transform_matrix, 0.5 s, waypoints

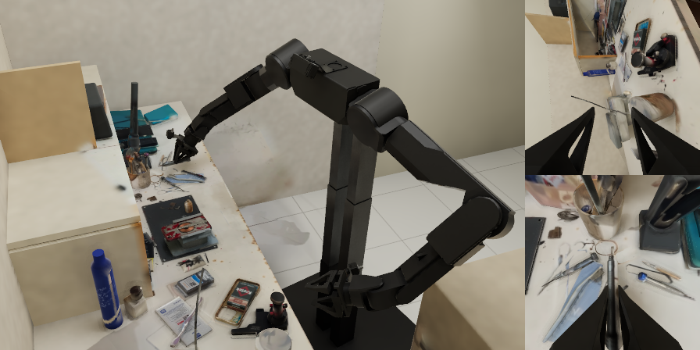R 341 -658 57, 63 -11 -77, -17 -99 1, 14. L 392 333 215, 60 -72 -34, -21 26 -94, 54. Base. Camera 1021 1110 1261, -43 -70 -56, -85 52 0
right matrix: 0.761 -0.165 0.628 0.341 -0.122 -0.986 -0.111 -0.658 0.637 0.008 -0.770 0.057; gripper: 0.014
left matrix: -0.770 -0.215 0.601 0.392 -0.638 0.259 -0.725 0.333 0.000 -0.942 -0.337 0.215; gripper: 0.054
base: 0.000 0.000 0.000

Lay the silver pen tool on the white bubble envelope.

right matrix: 0.762 -0.163 0.627 0.338 -0.123 -0.987 -0.107 -0.657 0.636 0.005 -0.772 0.058; gripper: 0.000
left matrix: -0.770 -0.214 0.601 0.392 -0.638 0.260 -0.725 0.333 -0.001 -0.942 -0.336 0.215
